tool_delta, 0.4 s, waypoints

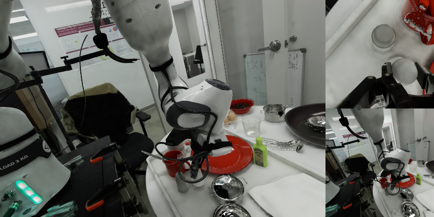R -1 436 463, -34 92 17, 45 0 89, 39. Camera 507, -10 34 93, 96 28 0

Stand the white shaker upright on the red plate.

R509548469500500500462
